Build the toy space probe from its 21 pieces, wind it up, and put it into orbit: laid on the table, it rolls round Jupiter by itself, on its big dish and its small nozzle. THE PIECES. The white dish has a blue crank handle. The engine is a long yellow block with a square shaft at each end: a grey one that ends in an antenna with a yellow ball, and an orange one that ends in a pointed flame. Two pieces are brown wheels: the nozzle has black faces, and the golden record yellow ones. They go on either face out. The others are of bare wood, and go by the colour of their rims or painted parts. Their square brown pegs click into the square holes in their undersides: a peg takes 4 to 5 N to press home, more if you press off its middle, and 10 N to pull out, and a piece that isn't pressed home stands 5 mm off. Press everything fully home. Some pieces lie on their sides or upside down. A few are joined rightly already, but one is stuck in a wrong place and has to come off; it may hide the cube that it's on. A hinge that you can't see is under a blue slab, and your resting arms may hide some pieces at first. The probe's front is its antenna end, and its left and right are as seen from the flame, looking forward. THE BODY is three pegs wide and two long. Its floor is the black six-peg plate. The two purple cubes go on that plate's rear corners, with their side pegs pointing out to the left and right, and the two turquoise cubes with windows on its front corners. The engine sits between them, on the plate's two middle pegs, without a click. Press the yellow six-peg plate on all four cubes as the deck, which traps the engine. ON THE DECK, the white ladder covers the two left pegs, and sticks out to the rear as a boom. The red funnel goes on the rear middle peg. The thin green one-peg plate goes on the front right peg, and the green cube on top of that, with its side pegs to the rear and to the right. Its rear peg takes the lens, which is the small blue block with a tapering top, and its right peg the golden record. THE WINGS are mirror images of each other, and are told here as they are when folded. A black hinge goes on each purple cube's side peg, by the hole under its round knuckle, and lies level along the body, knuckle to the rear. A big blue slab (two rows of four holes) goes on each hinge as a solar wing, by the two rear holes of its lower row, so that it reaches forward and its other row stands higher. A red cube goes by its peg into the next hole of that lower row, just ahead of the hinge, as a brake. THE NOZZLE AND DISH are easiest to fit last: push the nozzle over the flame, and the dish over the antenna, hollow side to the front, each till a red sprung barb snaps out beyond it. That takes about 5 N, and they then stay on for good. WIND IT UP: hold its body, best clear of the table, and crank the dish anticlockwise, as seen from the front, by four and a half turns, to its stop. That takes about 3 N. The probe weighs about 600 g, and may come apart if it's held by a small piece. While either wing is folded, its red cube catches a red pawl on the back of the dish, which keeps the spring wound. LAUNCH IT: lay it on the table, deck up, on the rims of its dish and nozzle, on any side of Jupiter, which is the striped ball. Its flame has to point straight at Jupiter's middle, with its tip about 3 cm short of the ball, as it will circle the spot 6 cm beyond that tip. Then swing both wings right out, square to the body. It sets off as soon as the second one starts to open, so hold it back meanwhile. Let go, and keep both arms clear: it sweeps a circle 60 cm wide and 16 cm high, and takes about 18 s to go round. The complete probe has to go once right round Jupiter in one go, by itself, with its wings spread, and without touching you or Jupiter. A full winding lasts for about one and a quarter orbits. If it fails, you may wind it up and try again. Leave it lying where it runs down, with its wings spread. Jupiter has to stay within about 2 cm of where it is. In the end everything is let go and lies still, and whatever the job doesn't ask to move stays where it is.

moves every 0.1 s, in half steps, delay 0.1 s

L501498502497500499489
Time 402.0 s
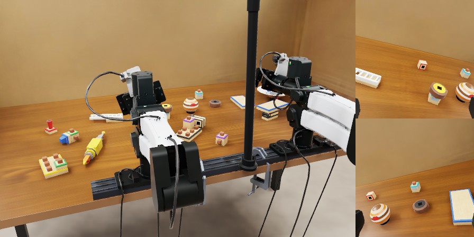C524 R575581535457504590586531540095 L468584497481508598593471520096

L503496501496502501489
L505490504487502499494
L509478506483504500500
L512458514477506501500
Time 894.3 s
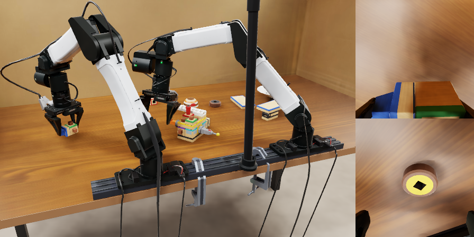C524 R482608492487597478591502458085 L405619495502600501564498577063

R504522488497500495500
R504520488497500495500
R504518488497500495500
R504518488497500495500
R504518488
R504518488498500494500
R504518488498500494500
R503518491
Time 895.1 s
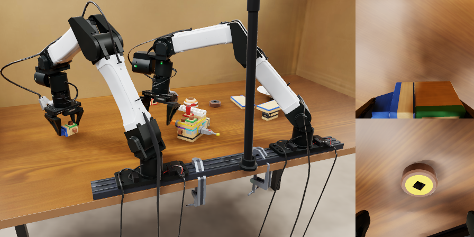C524 R482608492488597478591502458085 L405619495502600501564498577063

R503518493
R504518495
R504514495
R502508496
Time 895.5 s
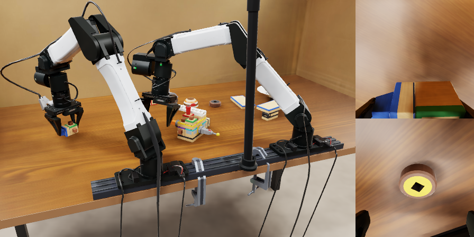C524 R482610491489597478591501458085 L405619495502600501564498577063

R504508495
R502508496
R502508496
R502508496
R502508496
R502508496
R502508496
R502506496
R501504497
hold
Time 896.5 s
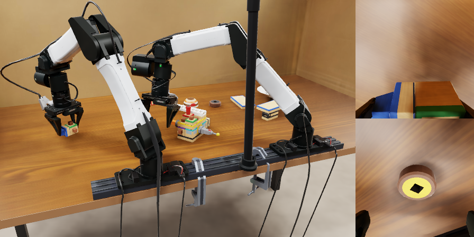C524 R483610491489597477591500458085 L405619495502600501564498577063

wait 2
R501504497
R501506497
R498512494
R497520492
R494530492
R493536490
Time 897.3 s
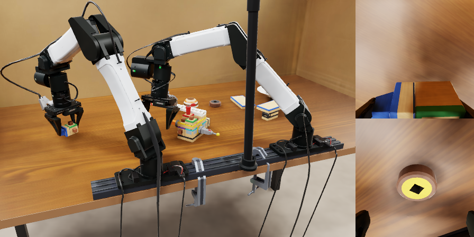C524 R482612490489597477591500458085 L405619495502600501564498577063

R495542489
R496540491
R500530493
R498524494
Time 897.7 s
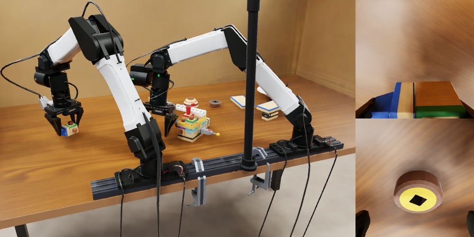C524 R481618488490597477591500458085 L405619495502600501564498577063

R497522495
R498522494
R501520497
R501518497
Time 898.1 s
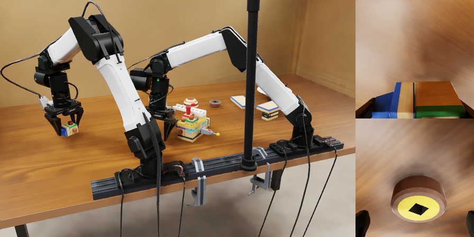C524 R480622488490597477591500458085 L405619495502600501564498577063

R499518498
R501518497
R501516497
R501512497
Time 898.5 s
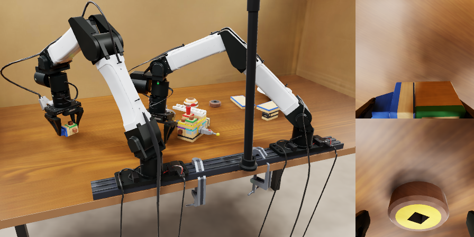C524 R480624487490597477591500458085 L405619495502600501564498577063

R499508498
R500506500
R500504500
hold
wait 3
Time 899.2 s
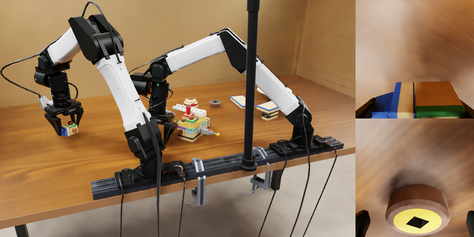C524 R480625487490597477591499458085 L405619495502600501564498577063

hold
hold
hold
R500500500498500501460
R500500500498500501460
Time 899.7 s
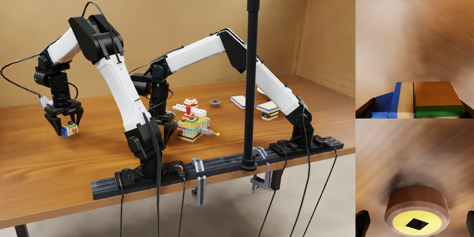C524 R480625487490597477591499458075 L405619495502600501564498577063

R500498500500500500460
R500496500500500500460
R500496500498500501460
R500496500498500501460
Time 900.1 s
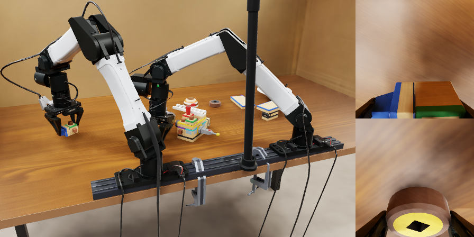C524 R480626487490597477591499458052 L405619495502600501564498577063

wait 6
R500492500
R500488500
R498474501
R494458502499500503490
R482430505502502511490
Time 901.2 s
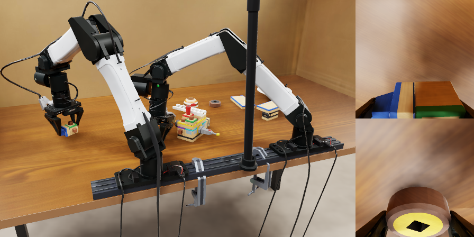C524 R481626486490597476591499458051 L405619495502600501564498577063

R467404508505504521490
R468408510505504521490
R467390508505506525490
R461374507504508531490
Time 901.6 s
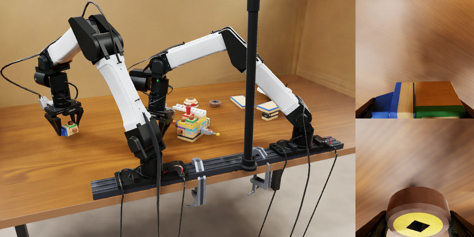C524 R480620486488596476590500457051 L405619495502600501564498577063

R458364506504508534490
R458358506503510537490
R463358506503510537490
R467358505503510537490
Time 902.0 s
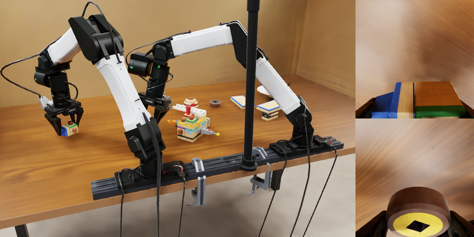C524 R475609487478595477588509454051 L405619495502600501564498577063

R472382505504508531490
R475380505503506532490
R476374504504506534490
R476360504503508537490
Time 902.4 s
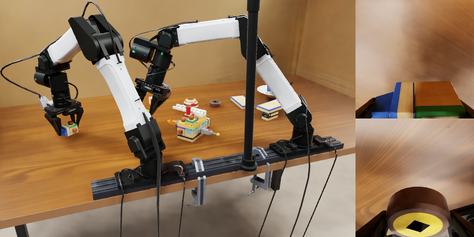C524 R473598487468592478585518451051 L405619495502600501564498577063

R479372505504506534490
R483368504504506534490 L503498505502502499490
R488366503502506535490 L506498508
R489356502501508538490 L508498512503502498490
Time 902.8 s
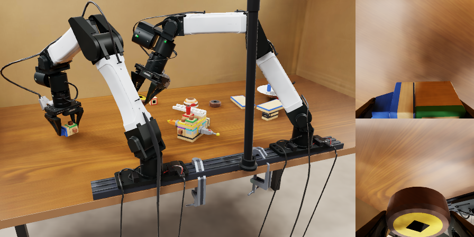C524 R470585487456587479581528449051 L405619495502600501564498577063

R492372503504506534490 L505496511
R497368502504506534490 L516494523508502494490
R501366502504506534490 L525492534512504492490
R504356502503506537490 L534488542514506488490
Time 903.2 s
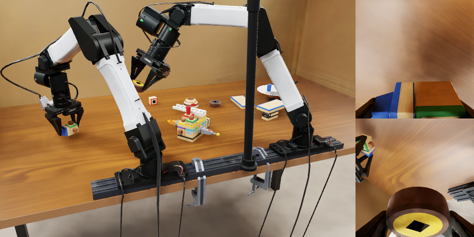C524 R469573487446582480576537447051 L406619495502600502564497577063

R506372501503504532490 L530488537512506492490
R510368500502504535490 L536482546517506489490
R513366501502504535490 L544476557520506487490
R520358501503504537490 L555470567522506483490
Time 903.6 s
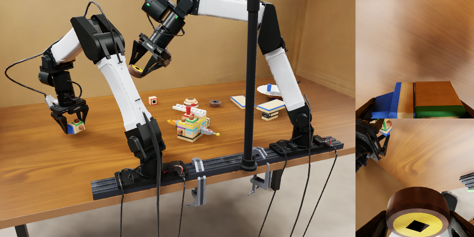C524 R469561486437575481571545445051 L411619500508599506566490574063

R518376502504504531490 L542472558520506487490
R522372504505504533490 L543464560523506487490
R527368504505504535490 L547458565526506485490
R532360505506504537490 L558452574528508481490
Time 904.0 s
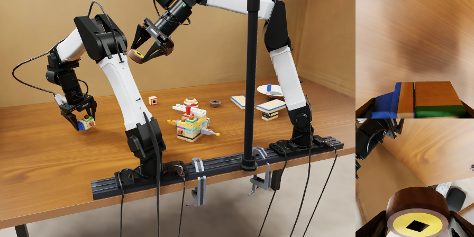C524 R470550486430569482565552445051 L419618506517598512567479571063

R531378503504504531490 L546456563524506486490
R536378502504504531490 L547454562524504486490
R538376503505504533490 L554450562525504483490
R544366504508504536490 L566444569527506479490
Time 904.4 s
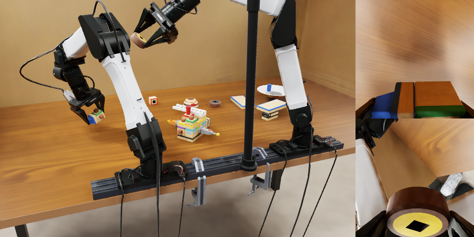C524 R473539485423562483560559445051 L425615512525595518567469567063

R542380505507502532490 L549452558524506481490
R548378506507504532490 L551448557524506481490
R552378508506504534490 L557446556524506479490
R557370509508506536490 L570442561525508476490
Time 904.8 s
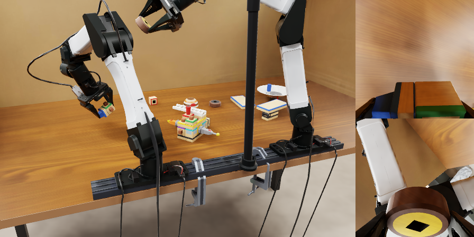C524 R477528485417554483553565446051 L434611519535590525566458562063

R553390510506506530490 L555446552524506481490
R557396512506506527490 L554442551524506481490
R559394513507506529490 L560436549523506477490
R568382514508508533490 L572432553525510473490
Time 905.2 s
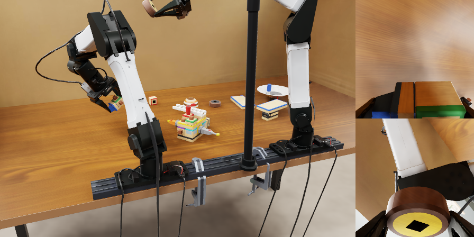C524 R482516485411544485545572447051 L444606524546584530562446556063

R563392511507506532490 L558440546523508480490
R582382514509510535490 L570430547524508474490
R598380520509512535490 L589416549526510468490
R598400527509516530490 L597406550527512462490
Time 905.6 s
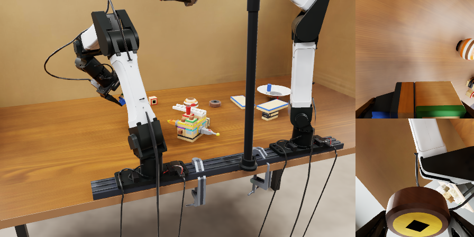C524 R490504485406533487534578448051 L454600529557576532558435550063

R589426531507518524490 L595406547527510462490
R572454531506518515490 L581410541526508463490
R550490541503520505490 L579410534524508464490
R538512552503524498490 L581408530521510464490
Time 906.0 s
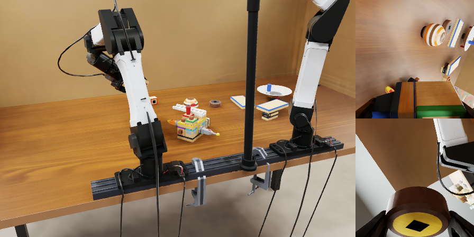C524 R502494488403523493523583449051 L468591534570562534548423541063

R529516550502522496490 L571414527521508467490
R519528550500522493490 L559422523520508472490
R510540551499522488490 L548428518516506474490
R506548552500522486490 L543434517516506477490
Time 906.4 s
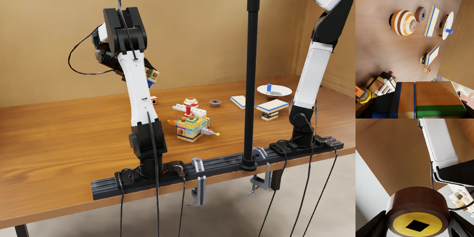C524 R504501494404529499525580446051 L477584536579550534539415536063

R508528543502518492490 L532444515515504483490
R509524538502516492490 L525452512513502487490
R506524534502514492490 L518456509512502489490
R505526533502514492490 L516460509510502490490
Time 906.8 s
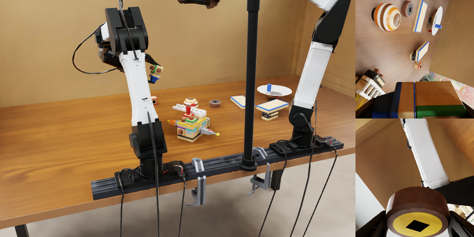C524 R503509498407536503528577443051 L481580537583544534534412533063

R505526533502514492490 L516464509512502492490
R504520531502514492490 L514466510510502493490
R506514530503512493490 L514466510510502493490
R503514529503512493490 L513468508510502493490
